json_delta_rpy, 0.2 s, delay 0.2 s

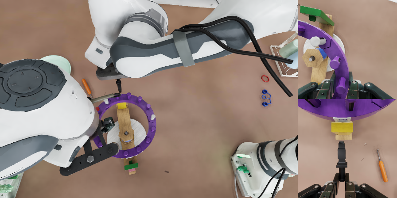R 329 65 160, 1 3 -100, -19 98 3, 16. L 86 120 196, 1 0 -100, -37 93 0, 25. Camera -3 7 706, 38 -11 -92, -4 -99 10

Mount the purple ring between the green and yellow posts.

{"right": {"grip": 0.00}, "left": {"position": {"x": 0.0, "y": 0.2, "z": -3.1}, "rotation": {"roll": -0.2, "pitch": -0.2, "yaw": 0.2}, "grip": 0.01}}
